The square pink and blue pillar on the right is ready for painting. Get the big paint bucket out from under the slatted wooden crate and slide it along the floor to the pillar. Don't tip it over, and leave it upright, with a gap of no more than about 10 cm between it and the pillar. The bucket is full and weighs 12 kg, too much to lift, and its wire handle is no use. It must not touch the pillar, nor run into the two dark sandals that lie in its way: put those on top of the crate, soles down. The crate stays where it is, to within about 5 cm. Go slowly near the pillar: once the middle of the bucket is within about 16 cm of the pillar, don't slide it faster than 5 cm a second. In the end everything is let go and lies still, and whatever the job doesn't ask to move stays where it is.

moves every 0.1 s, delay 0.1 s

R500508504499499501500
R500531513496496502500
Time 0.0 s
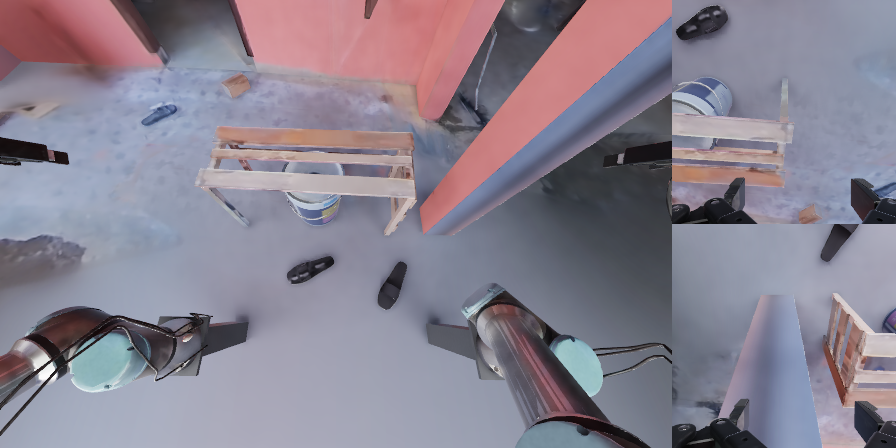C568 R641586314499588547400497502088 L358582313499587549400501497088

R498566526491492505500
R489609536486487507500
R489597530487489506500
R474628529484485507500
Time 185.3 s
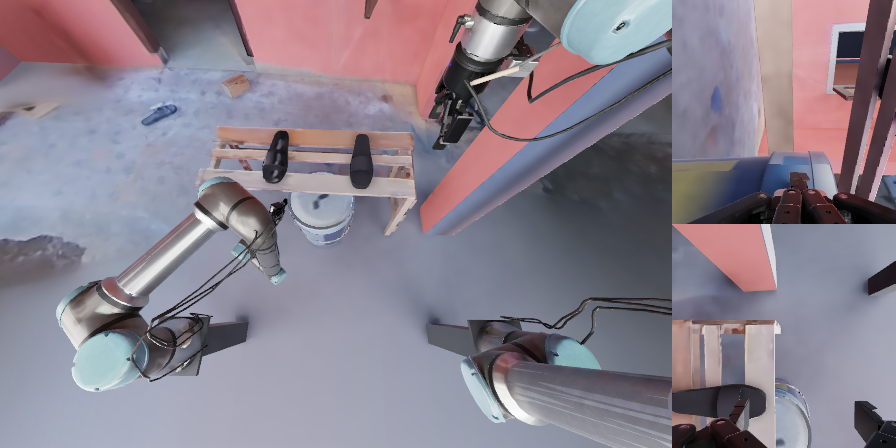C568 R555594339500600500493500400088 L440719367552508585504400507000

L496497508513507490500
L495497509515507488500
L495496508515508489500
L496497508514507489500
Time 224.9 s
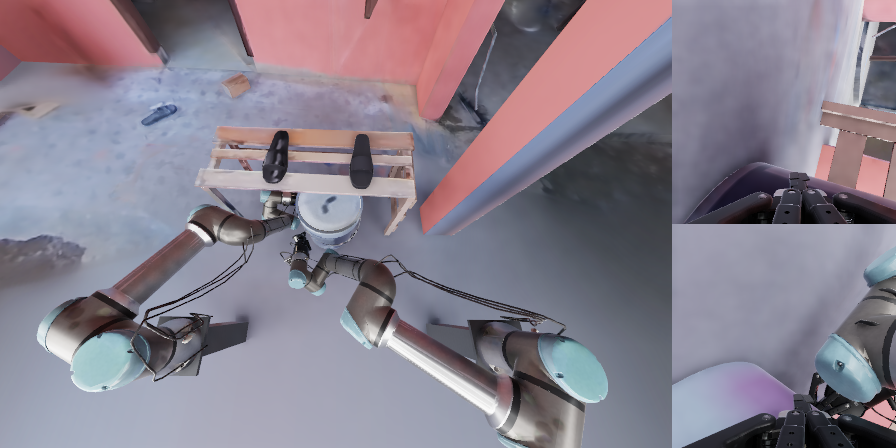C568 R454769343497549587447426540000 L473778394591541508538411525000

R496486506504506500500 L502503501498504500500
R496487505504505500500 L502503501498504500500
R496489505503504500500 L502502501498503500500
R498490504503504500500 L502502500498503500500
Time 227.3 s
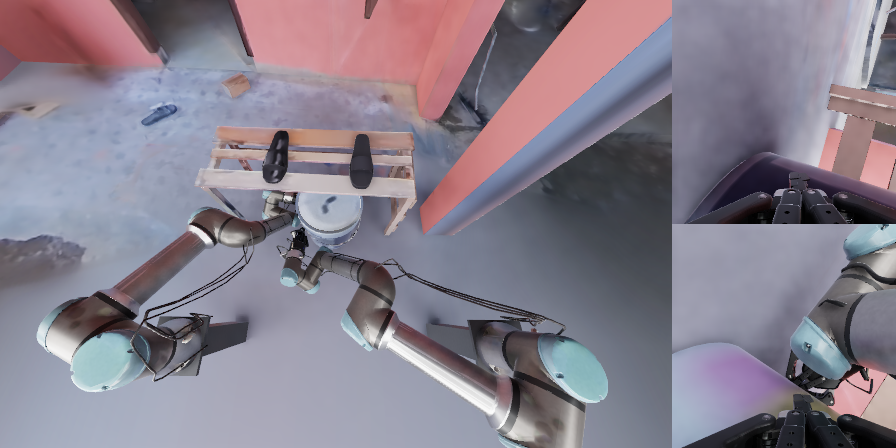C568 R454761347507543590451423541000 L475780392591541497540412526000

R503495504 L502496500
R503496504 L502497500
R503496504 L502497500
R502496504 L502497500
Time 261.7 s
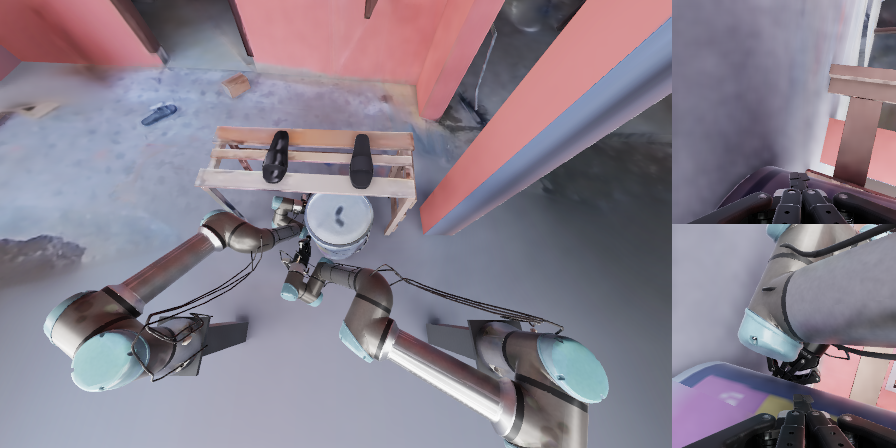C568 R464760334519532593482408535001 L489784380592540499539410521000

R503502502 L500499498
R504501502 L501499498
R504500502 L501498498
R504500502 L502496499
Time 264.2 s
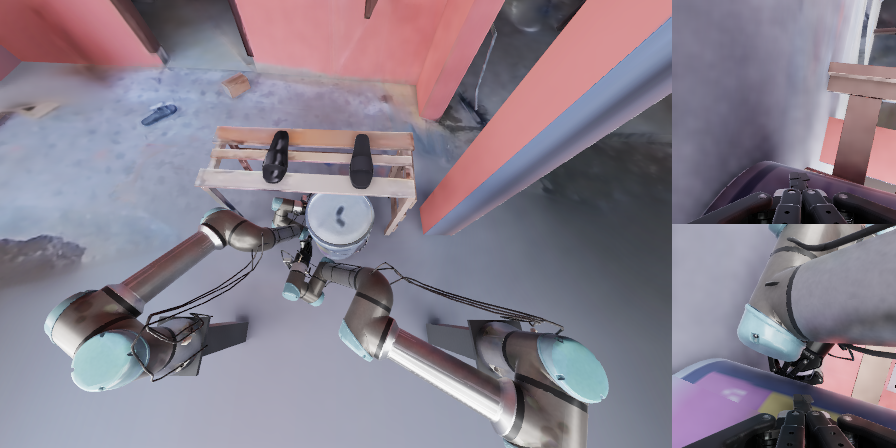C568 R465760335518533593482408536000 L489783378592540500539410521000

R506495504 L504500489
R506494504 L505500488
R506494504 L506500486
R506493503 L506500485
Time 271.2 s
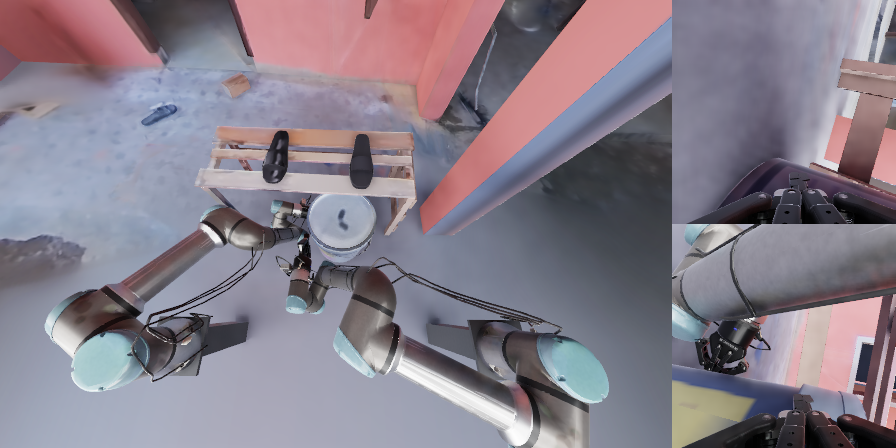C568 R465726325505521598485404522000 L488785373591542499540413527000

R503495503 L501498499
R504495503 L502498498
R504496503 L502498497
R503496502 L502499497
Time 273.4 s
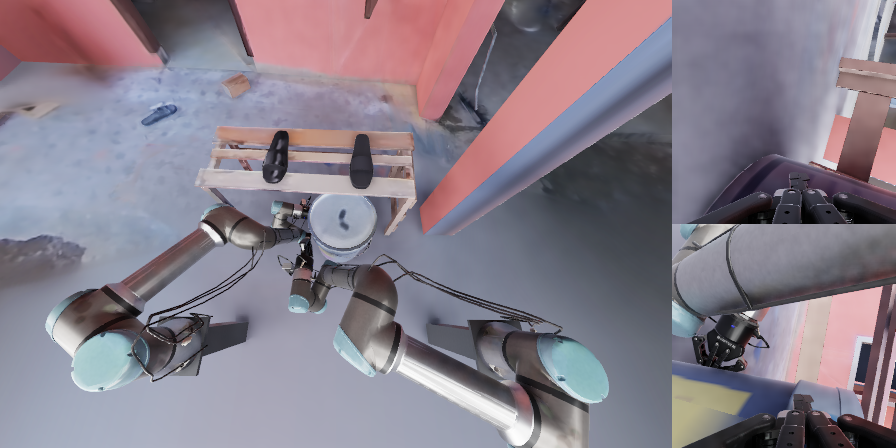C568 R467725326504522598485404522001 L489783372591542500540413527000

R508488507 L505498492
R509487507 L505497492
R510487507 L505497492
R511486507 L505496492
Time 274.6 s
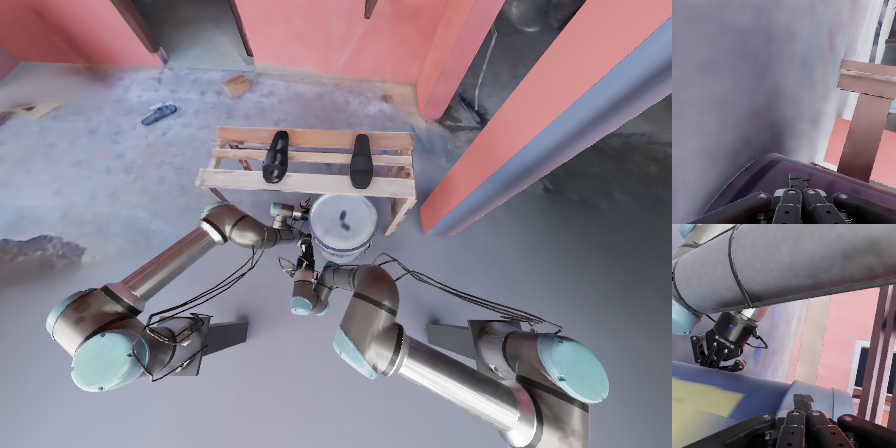C568 R468723324501522597484404522001 L488783370590543502540413529000

R517486493502495501500 L501497486500495499500
R515488492501495501500 L500498485500495500500
R517488489502493501500 L500498484500495499500
R521487487502492501500 L500497483500494499500
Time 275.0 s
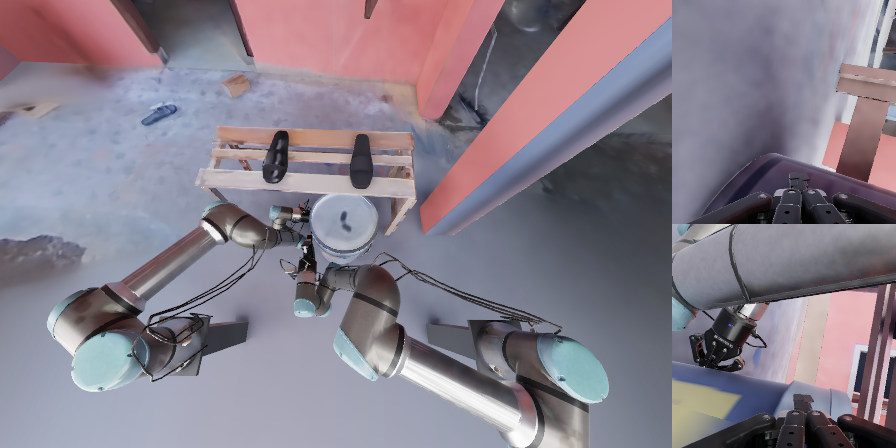C568 R469722322499523597484404522001 L488782369590543506539413530000

R523486485502491501500 L499497480500492499500
R521487487502492501500 L499498480500493499500
R522486486502491501500 L500498479500493499500
R521488486502492501500 L499499478500491500500
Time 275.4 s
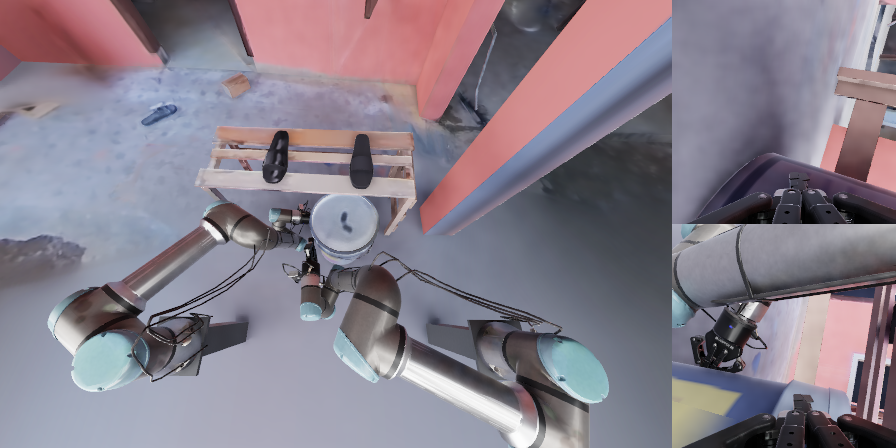C568 R471722319493522597483404521001 L487782367590542510538413532000

R523487484502491501500 L500499477499492499500
R526487481502489500500 L502500475499493499500
R523488485501490500500 L502500473499492499500
R522488486501491500500 L502501474499493499500
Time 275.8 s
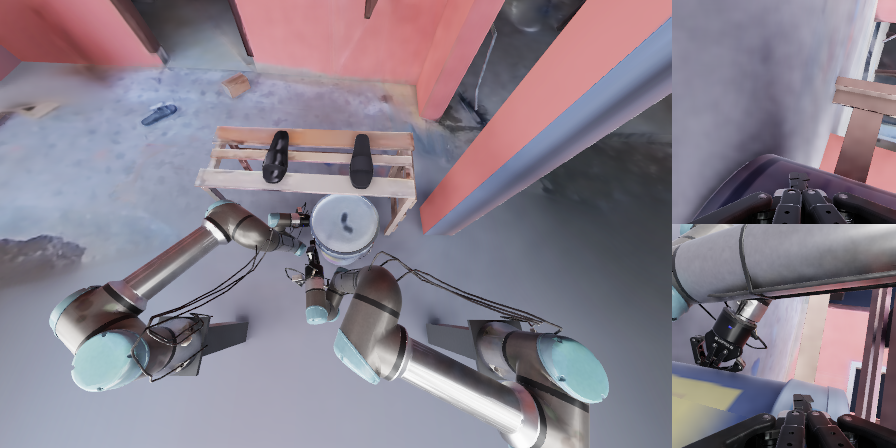C568 R473722315487522597482404520001 L486782365589542517535413534000

R520488488501492501500 L503501477499494500500
R521488486501491501500 L503501477499495500500
R519488488501492501500 L504501479499495500500
R516489490501494501500 L502501481500495500500
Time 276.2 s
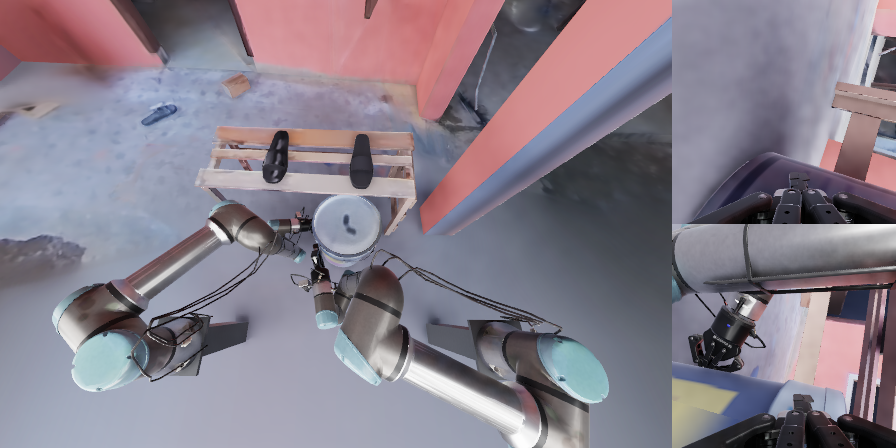C568 R476721311480522595480404518001 L486782360588542523532413536000

R514491490501494501500 L502501482500495500500
R518490488501493501500 L502500481500495499500
R520490485501491501500 L503501479499495499500
R519490488501492501500 L503501480499495499500
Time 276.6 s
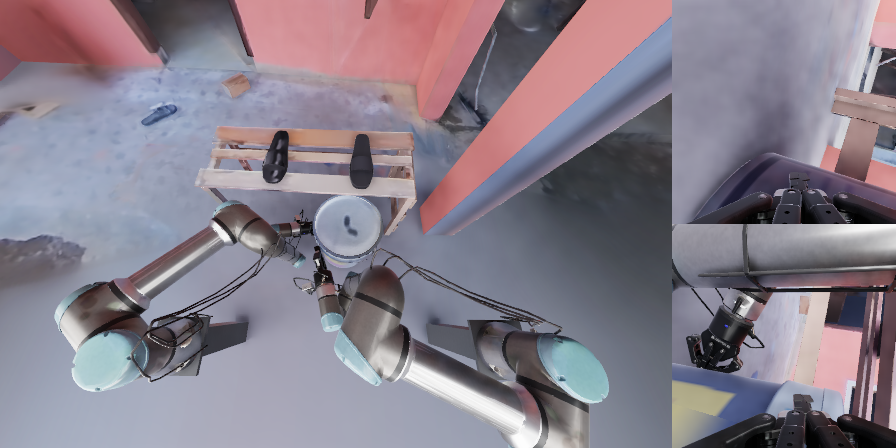C568 R478721308476522594479404517001 L486782358586542528530413538000

R516491491501493501500 L503501482499495500500
R516490491501493501500 L502501482499494500500
R519490488501491501500 L503501479499493500500
R518491489501492501500 L504502478499493500500
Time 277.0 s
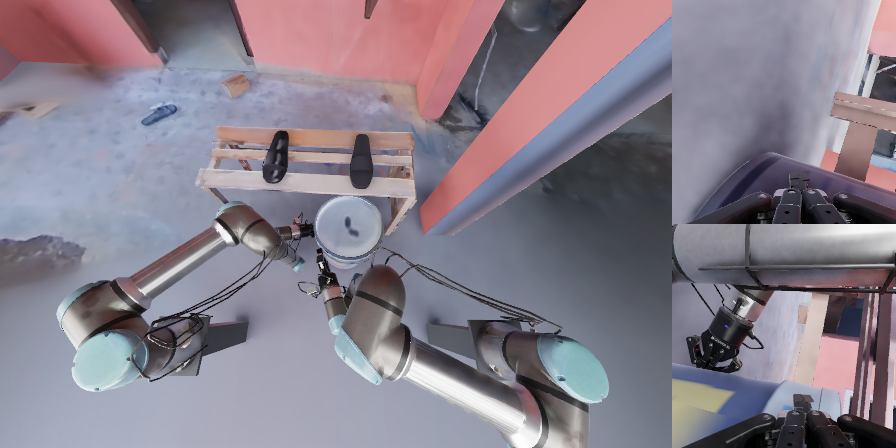C568 R481720305469522592478404516001 L485782355585542531529413539000

R517492491501493501500 L504501478500492500500
R518492490501492501500 L505502476499493499500
R515492494501494500500 L506502480499496499500
R513493496501495501500 L505502481500495499500
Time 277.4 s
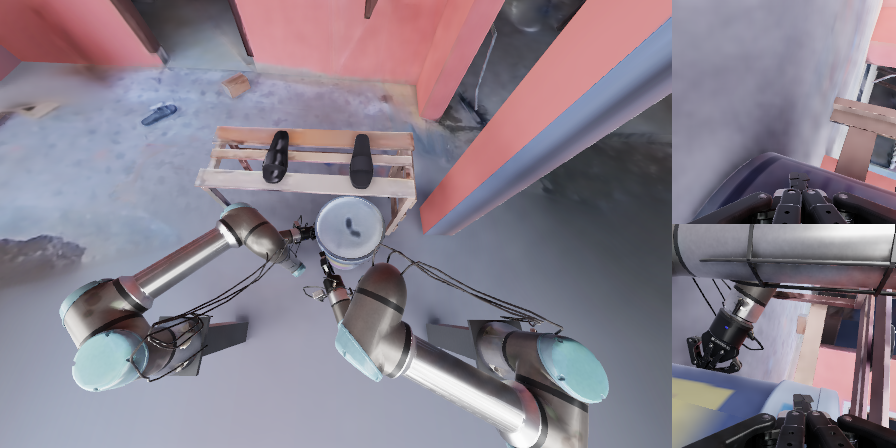C568 R484720302463522590478404514001 L485782353583542537526413541000

R512493497501496501500 L504501481500496500500
R512493496501495500500 L505501481
R512494496501496500500 L505502482499498500500
R511494497501497500500 L506502484499498500500
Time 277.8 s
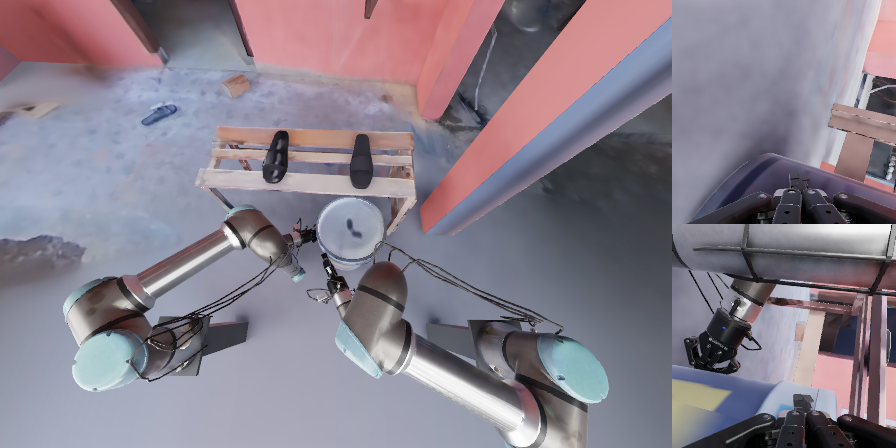C568 R486719300459522589477404513001 L485782351581542541524413542000

R510494498501497501500 L506503485499497500500
R508494499 L507503487
R508495499 L506503488
R508495499501498501500 L506503488499499500500
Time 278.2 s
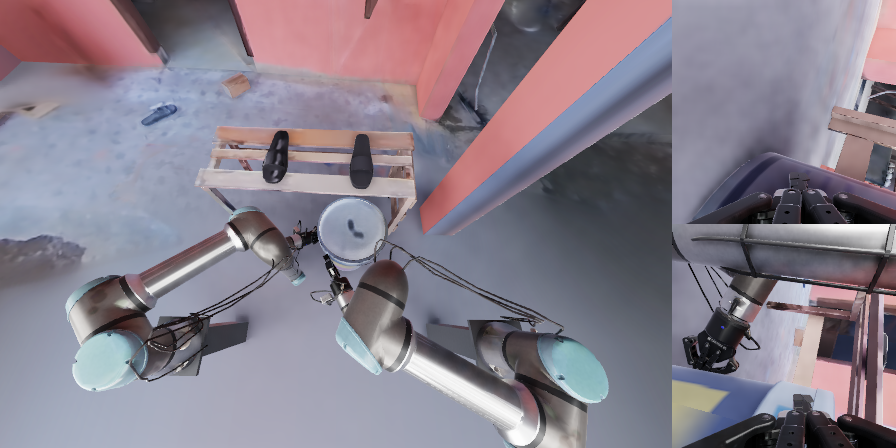C568 R487719299457522588477404512001 L486782349579542544523413543000

R508496498 L505502488
R507496498501498500500 L504502487499499500500
R507497498 L503502488
R506498499500498500500 L503502488
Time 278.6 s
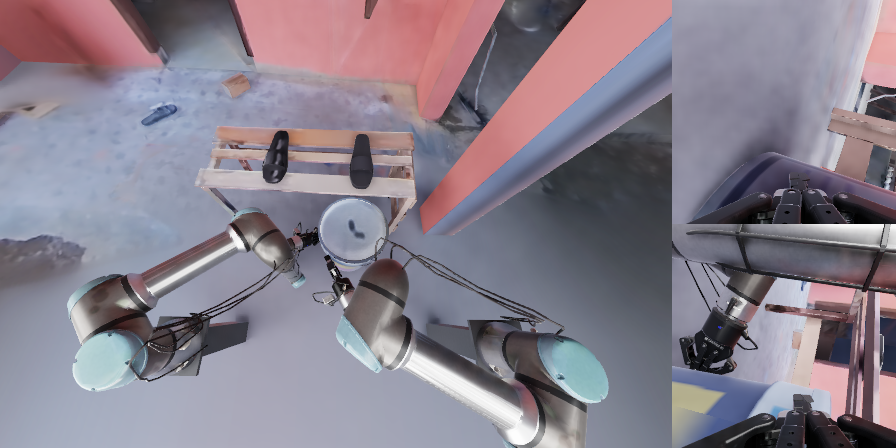C568 R489718298455521587477403512001 L486782348578542545522413544000

R505498500 L504502489500500500500
R505499501 L505502489
R505499502500499500500 L505503490500499499500
R505499502 L506503490
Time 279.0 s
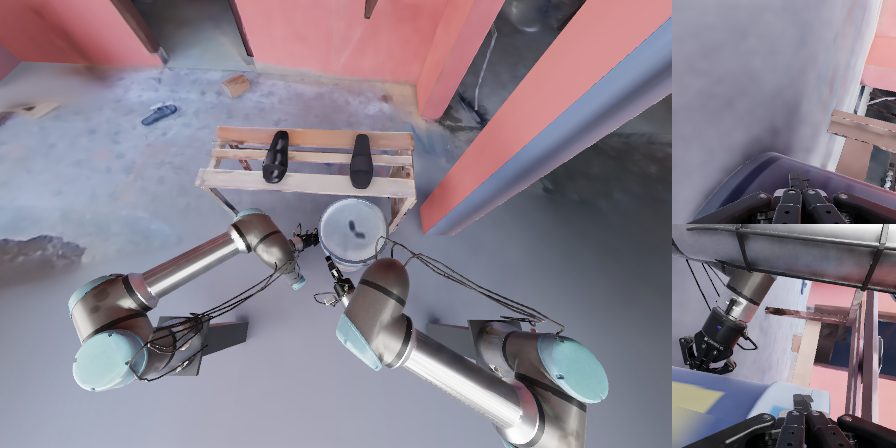C568 R489718297453521586477403511000 L486782347578542547521413544000

R504499502 L507503490
R505499502500499500500 L507503490
R505499501 L507503490499501500500
R506499501 L507503489
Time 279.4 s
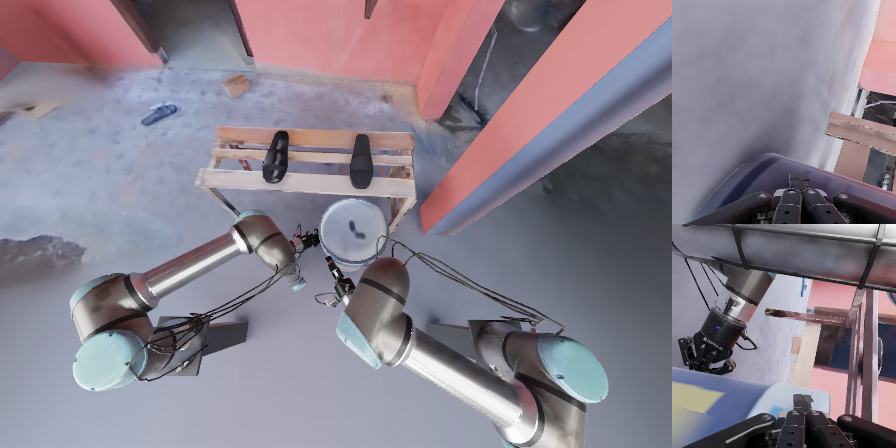C568 R490718297452521585477403511000 L486782347577541549519412544000

R506499500501499500500 L506503489499500500500
R506499500 L506503488
R506499500501499500500 L506503488
R505499501 L506503489
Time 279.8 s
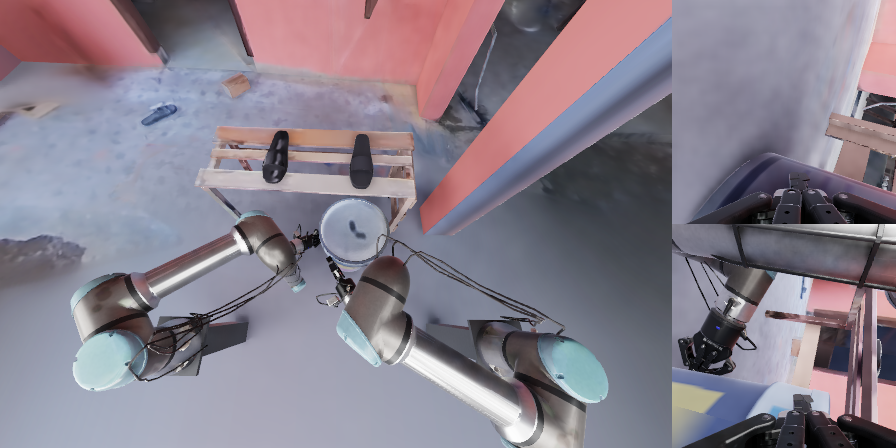C568 R490718296451521585477403510000 L486782346576541549519412544000

R504499501 L505503490
R504499501 L505503491
R503499502 L505502491
R503499502 L505502491
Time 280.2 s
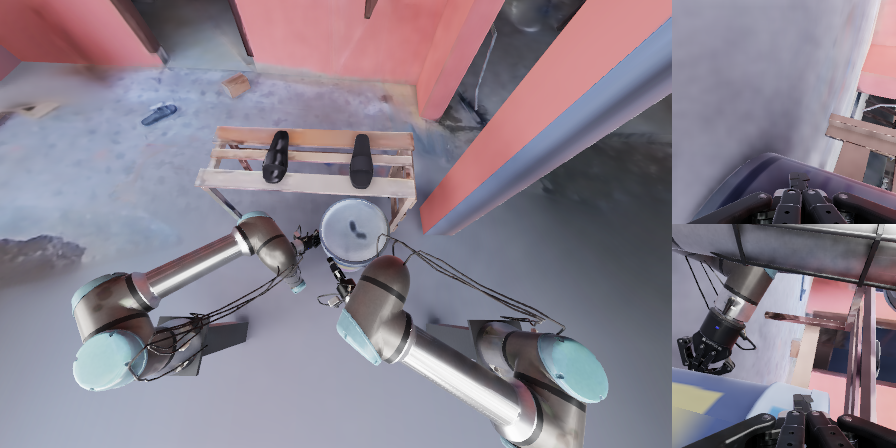C568 R491718296450521584477403510000 L486782346576541550518412544000

R503499502 L504502491
R503499502 L505503492
R503499502 L506503493
R500500500 L500500500500500500500
hold
R499500499 L499500501
hold
L498500502
L498500503
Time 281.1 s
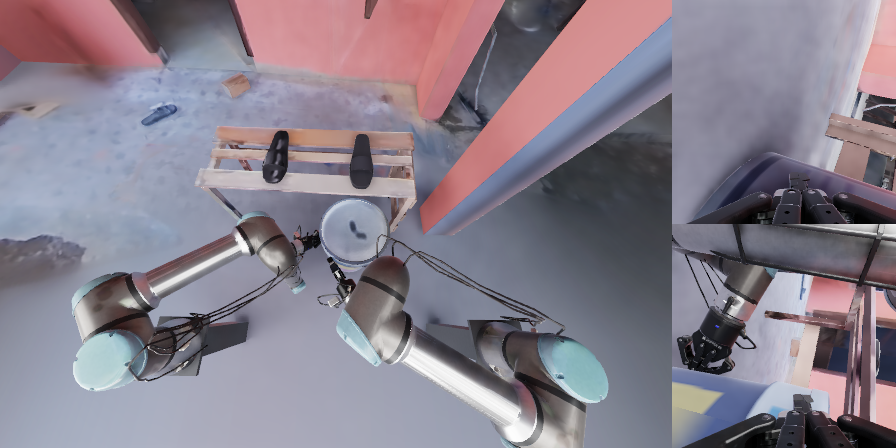C568 R491718296451521585476403510000 L486782345576541550519412545000

L498500503
L498500503
L498501502
L499501502
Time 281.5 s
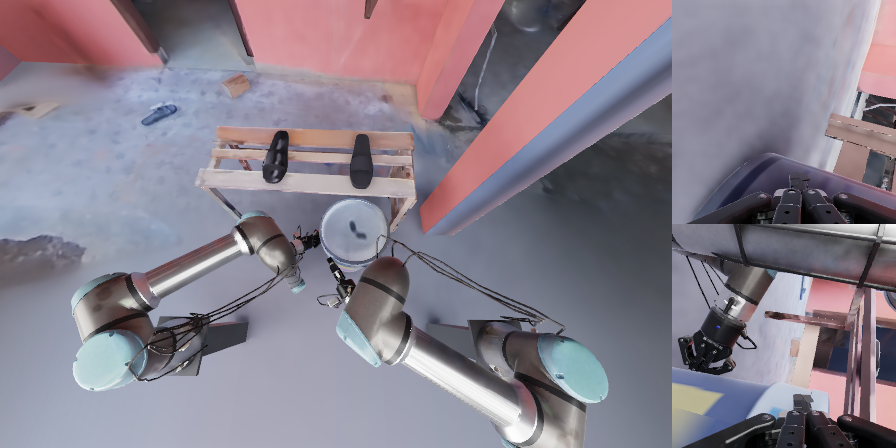C568 R491718295451521585476403510000 L486781346576541550518412545000

hold
hold
hold
hold
hold
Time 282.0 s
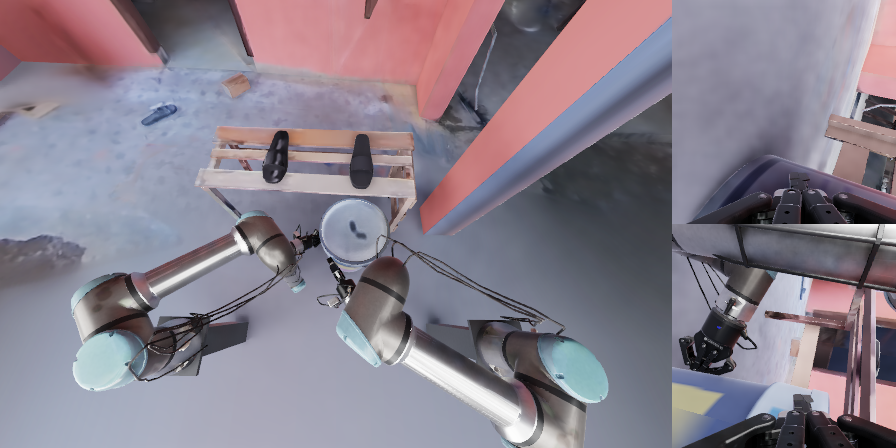C568 R491718295451521585477403510000 L486782346576541550519412544000

hold
R497505500500501500500 L499501503500503500500
R494510500499503500500 L499502507500505500500
R491515501499505499500 L498502512500508500500
R492515500499505499500 L498501512500507500500
R491517501500505499500 L501501512499508500500
R491518502500506499500 L503501512499509500500
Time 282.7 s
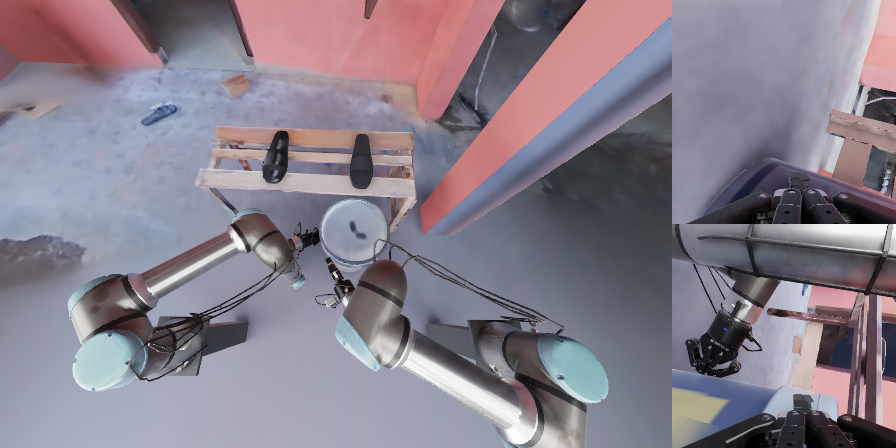C568 R489721296454521586476403511000 L486782348579541546521412543000

R491520503500506499500 L506501513499510500500
R491521504499507499500 L507501514500511500500
R491522504499507499500 L508500514500512500500
R491520504499507499500 L508500513500511500500
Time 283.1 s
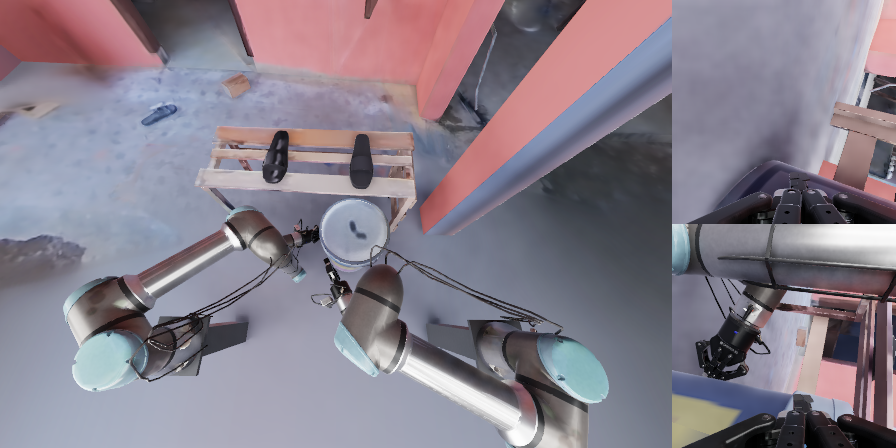C568 R487725296458522588476404513000 L486783351582542539525413542000

R493520505499507499500 L509500512500511500500
R495520507499507499500 L510500511500511500500
R496521508500507499500 L510500511500511500500
R497522510500507499500 L511501511499511501500
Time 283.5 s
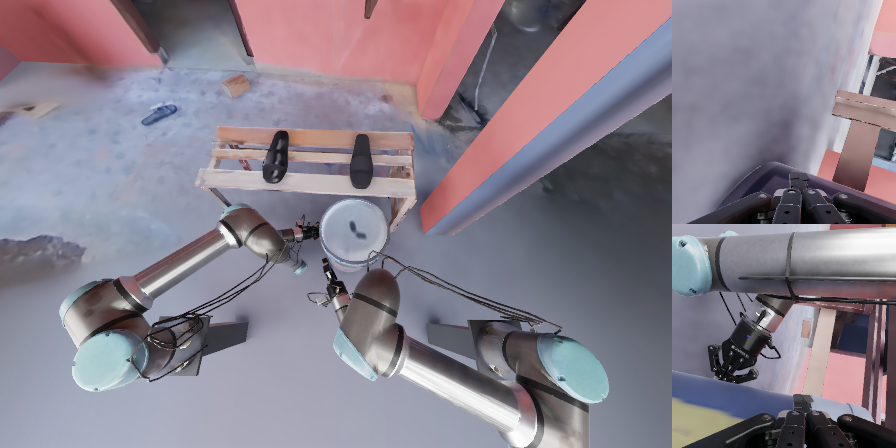C568 R485731298465523591476404515000 L489783355586542530529413539000

R497522510500508499500 L511502511499511501500
R498520509499507499500 L510502510499510501500
R497520509499507499500 L511501509500510500500
R497521508499507499500 L511501508500510500500
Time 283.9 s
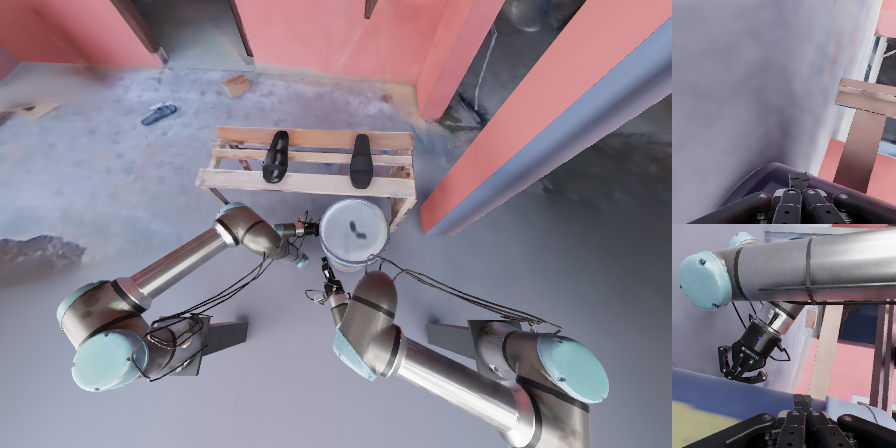C568 R485736300470524593477404517000 L492783357588543522533413537000

R496522508499507499500 L511501508500511500500
R496522508499507499500 L512502508500511500500
R495523509499508499500 L512502509499511500500
R496522508499508499500 L512502508499511500500
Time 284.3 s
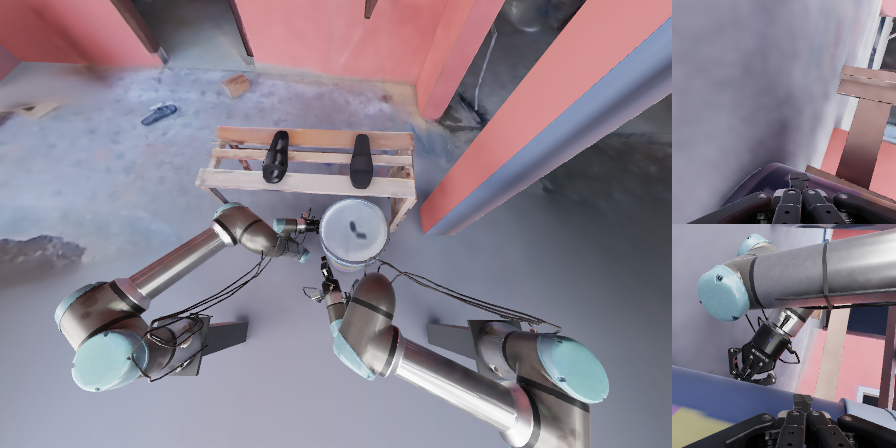C568 R484741303476525594477405519000 L494784359589543514536413534000

R496522508499508499500 L512501507499511501500
R496522508499508499500 L512501507500511501500
R496522508499507499500 L513501506500511501500
R496523508500507499500 L514501506500511500500
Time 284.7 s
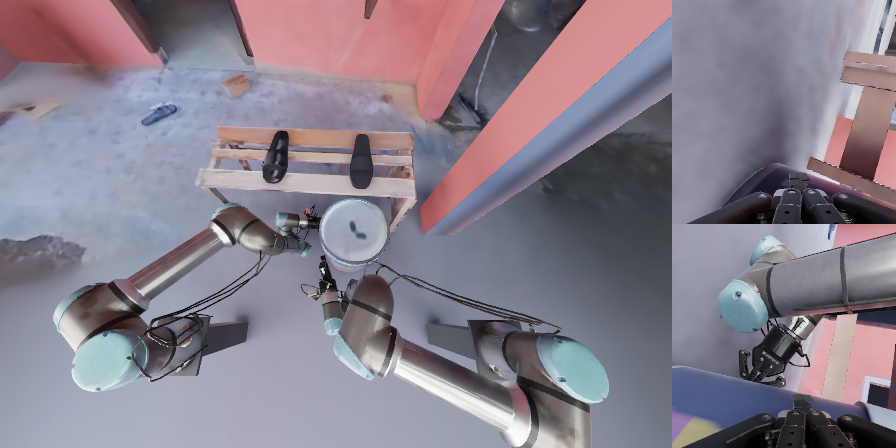C568 R483745304482525595478405521000 L497784361590543507539414532000

R496523509500507499500 L514502505500511500500
R496522508500507499500 L514502505500510500500
R496522508499508499500 L512501503500509500500
R496522508499508499500 L510501501500508500500
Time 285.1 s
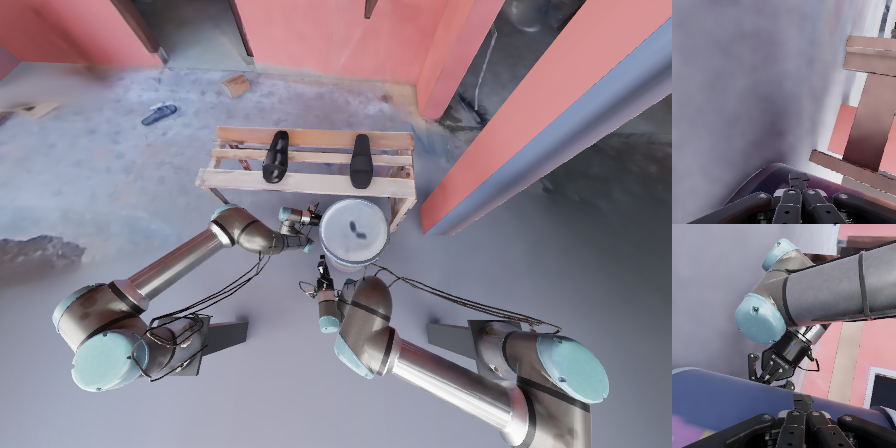C568 R482751307488526596478405523000 L500784362590544498542414528000

R497523508499508499500 L509501499499507500500
R497523509499508499500 L509501498499506500500
R497523509499508499500 L508501498499505500500
R497522509499507499500 L508501497500505500500
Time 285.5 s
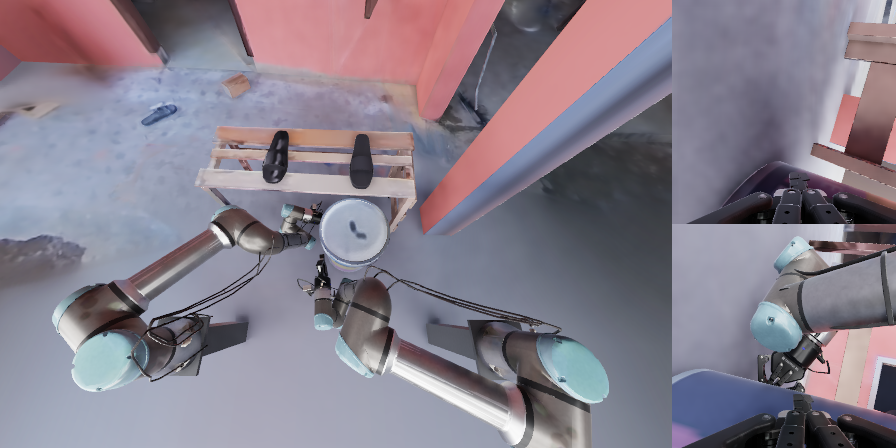C568 R481756309494527596479405525000 L503785362590544493544414526000

R497522508499507499500 L506501498500504500500
R497522508499507499500 L505501498
R498523509499508499500 L503500498
R498523509499508499500 L502500499
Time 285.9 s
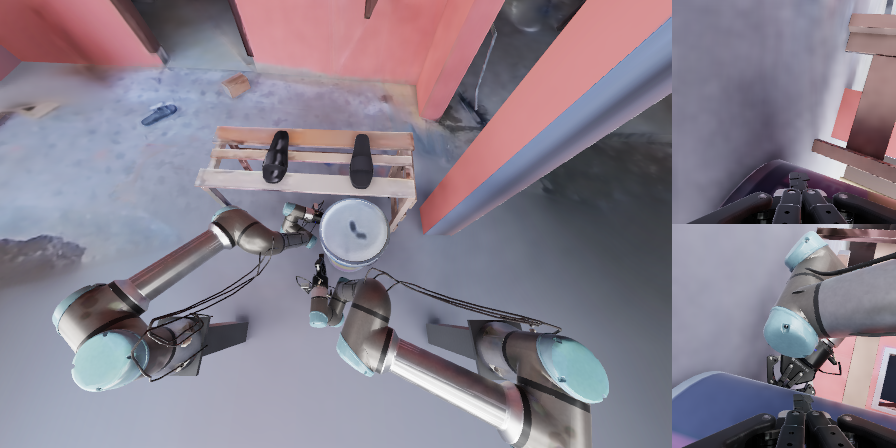C568 R480762311500528596480406527000 L504785362589544490545414524000

R498523509499508499500
R498522509499508499500
R499522509499508499500
R500522509499507499500
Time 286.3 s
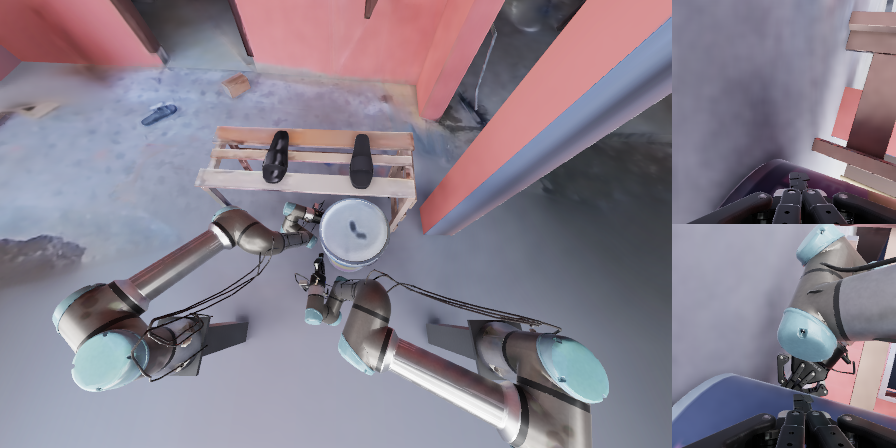C568 R479767313507528596481406529000 L505785362589544489545414524000

R501521509499507499500
R502519509499506499500
R502518508499506499500
R502516508499506499500
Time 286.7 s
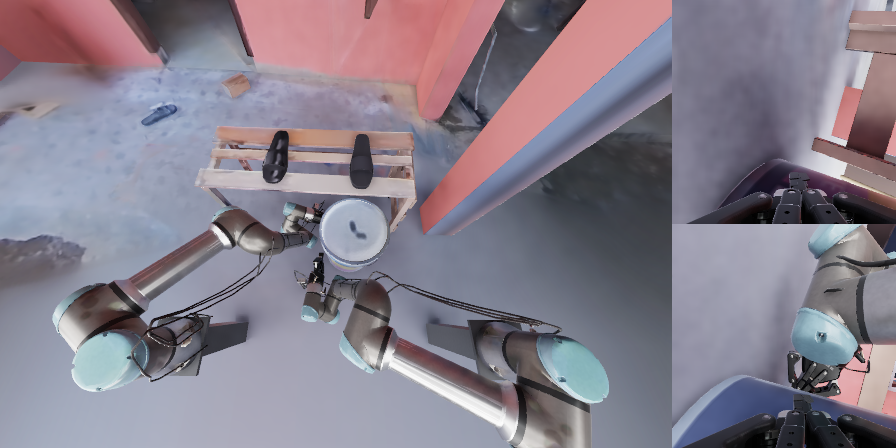C568 R479772315513529595482407531000 L505785362589544489545414524000

R502515507499505499500
R502513506500505499500
R502511505500504499500
R502510505500503500500
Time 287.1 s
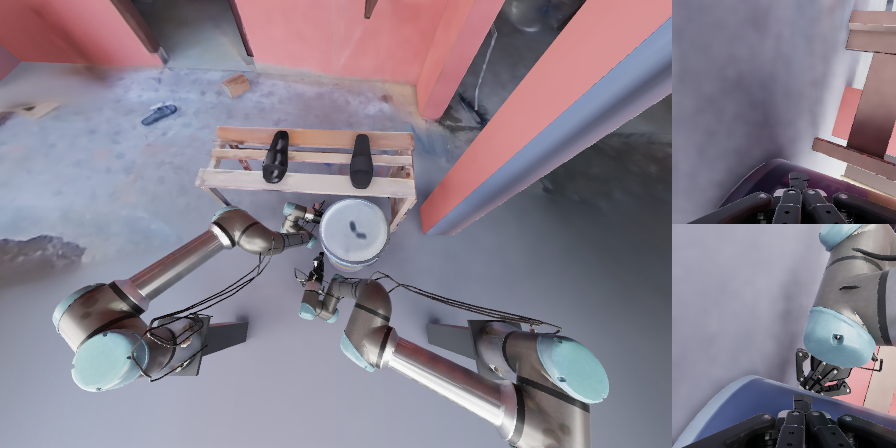C568 R480776317517530594483407533000 L505785362589544489545414524000

R502509504500503500500
R502508504
R502508504499503500500
R503507504
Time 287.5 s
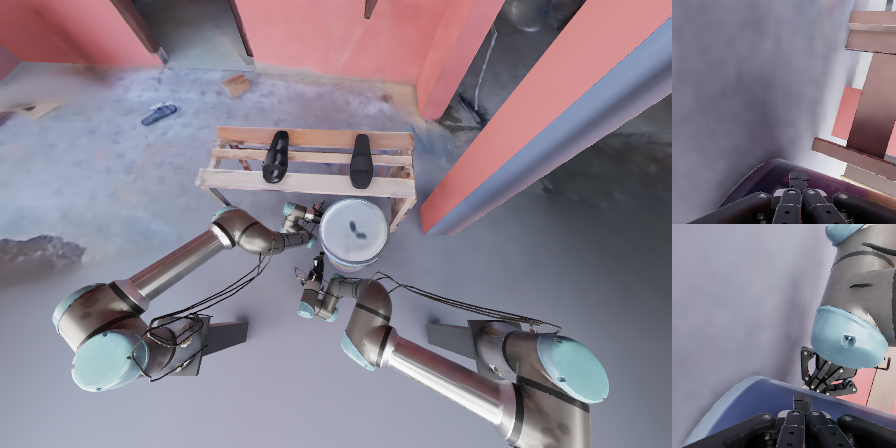C568 R480778318519530593483407533000 L505785362589544489545414524000

R503506504
R502506503500502499500
R502505503
R502505502
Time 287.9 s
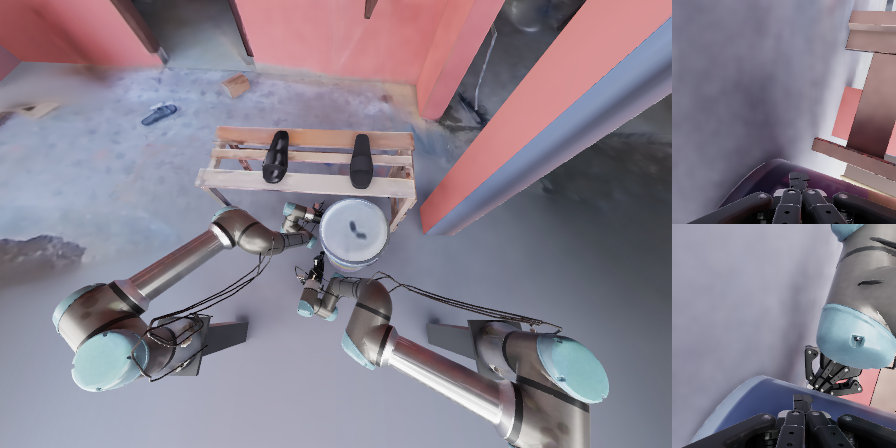C568 R480779318521530593484407534000 L505785362589544489545414524000

R502504502500502500500
R502503502 L500500499
R503502502 L500500498
R503501502 L501499497
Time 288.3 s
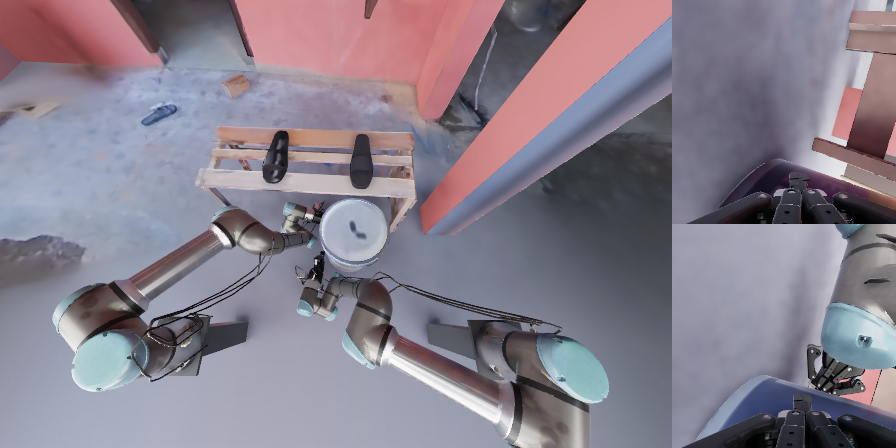C568 R481780319522530593484407534000 L505785362589544489545414524000

R504499502 L502498497
R504499501 L502498497
R503498501 L503497498
R502497501 L503496499
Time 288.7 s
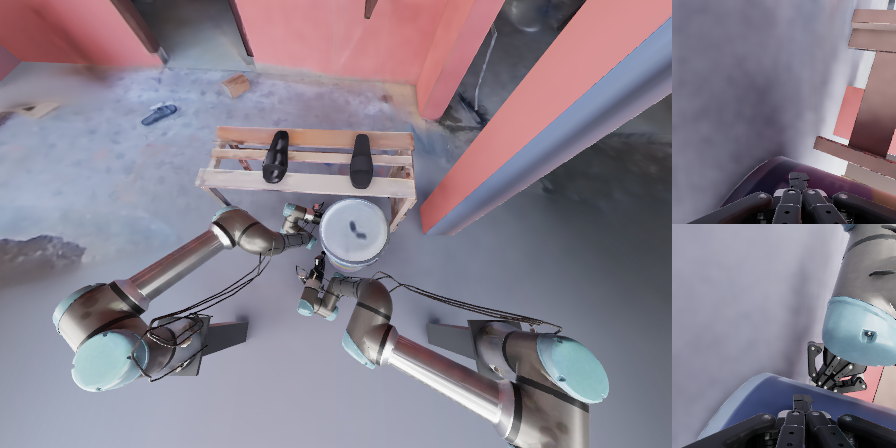C568 R482781319523530592484407534000 L504785360589544489545414524000

R502496502 L503496498
R503496502 L503495498
R503496502 L503495499
R503497502 L502496499
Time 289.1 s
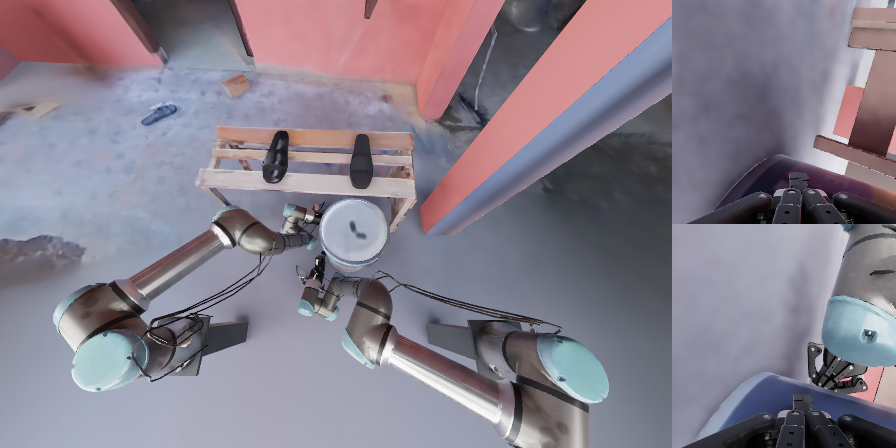C568 R482781319522531592484408535001 L505785360589544489545414524000

R503497502 L502496500
R503497502 L502497500
R503497503 L502497500
R503497503 L502497500
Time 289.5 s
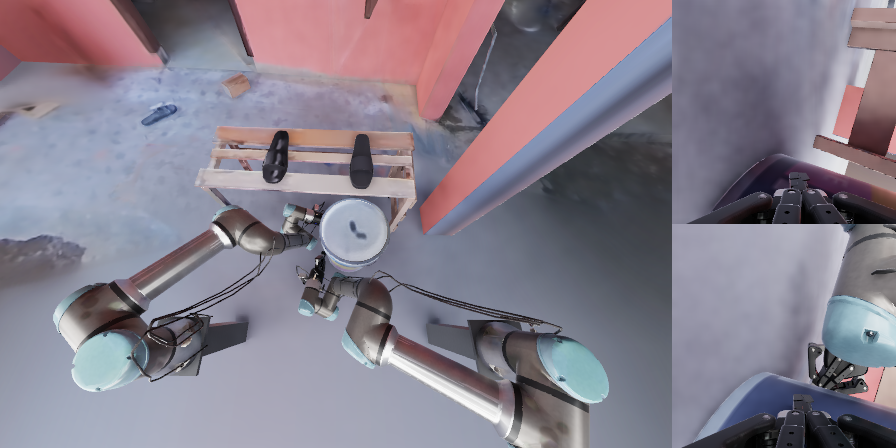C568 R482781319522531592484408535001 L505785360589544489545414524000

R503497503 L502497500
R503497503 L502497500
R503497503 L502497500
R503497503 L503496500
R503497505 L505496499
R503497506 L507495498
R503497507 L508495497501500500500
R503497508501501499500 L509494496
R504498508 L509494495
R504498508 L510493494
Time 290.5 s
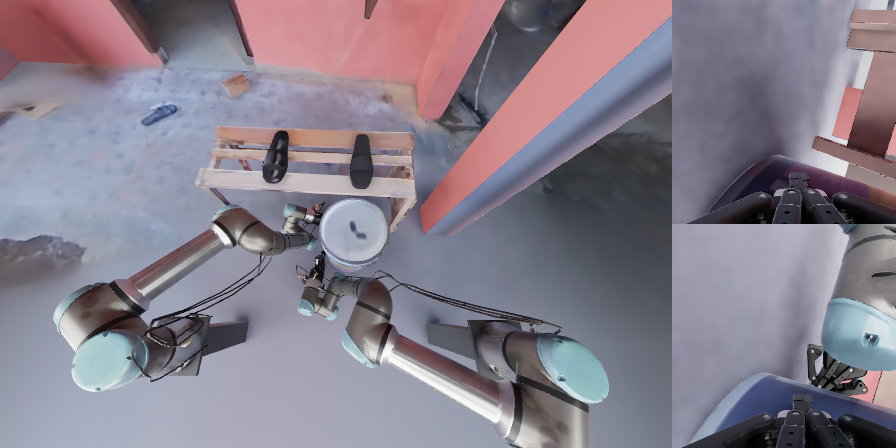C568 R482780320522531593484407534001 L505784360589544491545414524000

R504499508 L511492493
R506499507 L512492492
R507499505 L512492492
R508500505 L513492491
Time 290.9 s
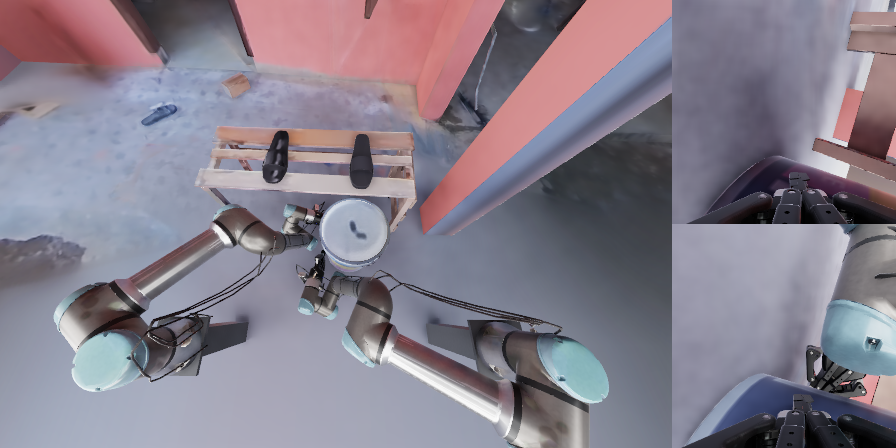C568 R482780320522530593484407534001 L506784360589545492546415525000

R508500503 L512492490
R509500501 L513493490
R510500500 L514494489
R511500499 L516494488
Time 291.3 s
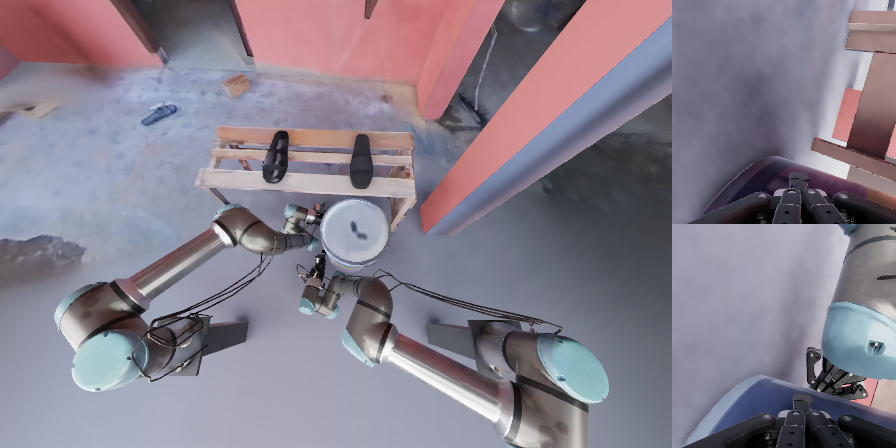C568 R483780321522530593484407534000 L507784360589545492546415524000

R512500498 L517494488
R514500498 L519494486
R515501498 L519494485
R515501499 L519494486
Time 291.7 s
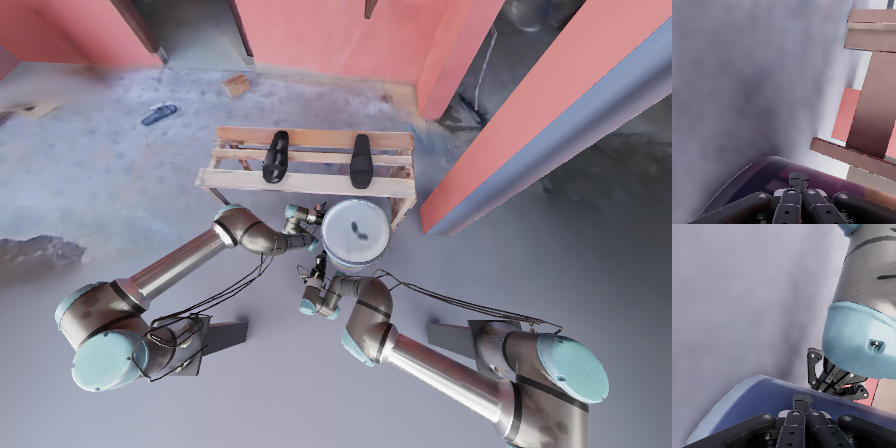C568 R484780320522531593484407534000 L508783359589545492546414524000

R515501499 L520494485
R517501498 L521494484
R518501498 L521493484
R518501498 L522493484
